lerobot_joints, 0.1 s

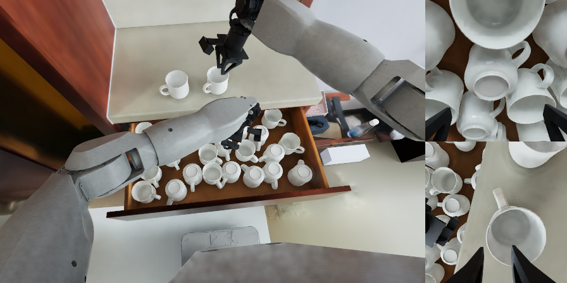R joints -60 -28 66 74 7 -23 82, 664 -32 356, -8 33 -94, 96 27 1, 26. L joints 49 15 -85 -75 -39 45 83, 509 -48 137, 1 20 -98, -95 32 6, 88. Torso joints -44. Base. Head -6 66. Camera 166 53 897, 40 -4 -92, -10 -99 0
{"right_j1.pos": -60.0, "right_j2.pos": -27.8, "right_j3.pos": 65.6, "right_j4.pos": 73.6, "right_j5.pos": 7.1, "right_j6.pos": -23.0, "right_j7.pos": 81.6, "right_grip.pos": 29, "left_j1.pos": 49.3, "left_j2.pos": 15.0, "left_j3.pos": -85.0, "left_j4.pos": -74.8, "left_j5.pos": -38.8, "left_j6.pos": 45.1, "left_j7.pos": 83.2, "left_grip.pos": 98, "t1.pos": -44.2, "forward.pos": 0.0, "left.pos": 0.0, "turn_left.pos": 0.0, "pan.pos": -5.7, "tilt.pos": 66.1}

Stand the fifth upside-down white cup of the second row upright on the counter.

{"right_j1.pos": -60.0, "right_j2.pos": -27.8, "right_j3.pos": 65.6, "right_j4.pos": 73.6, "right_j5.pos": 7.1, "right_j6.pos": -23.0, "right_j7.pos": 81.7, "right_grip.pos": 31, "left_j1.pos": 49.0, "left_j2.pos": 15.0, "left_j3.pos": -84.6, "left_j4.pos": -74.7, "left_j5.pos": -38.8, "left_j6.pos": 45.7, "left_j7.pos": 82.3, "left_grip.pos": 100, "t1.pos": -44.2, "forward.pos": 0.0, "left.pos": 0.0, "turn_left.pos": 0.0, "pan.pos": -5.7, "tilt.pos": 66.2}
